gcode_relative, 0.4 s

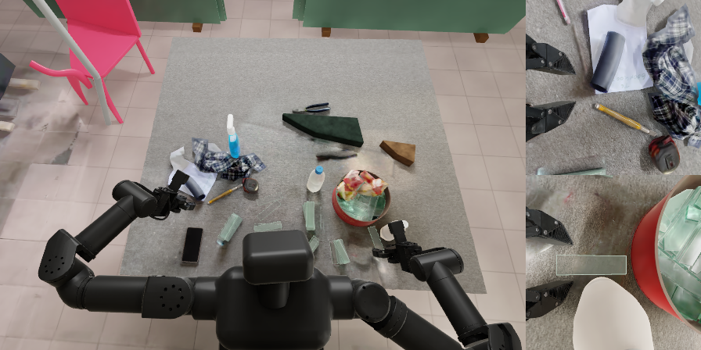R 196 -468 26, 27 7 -96, 24 -97 -1, 54. L 368 352 101, 30 -17 -94, -50 -86 -1, 42. Camera -6 12 1238, 41 2 -91, 2 -100 -2

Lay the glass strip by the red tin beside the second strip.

T1 G91 G1 X-0.3 Y0.3 Z-6.1
T2 G91 G1 X0.0 Y0.0 Z0.0 A0.0 B0.0 C0.0 S42.0
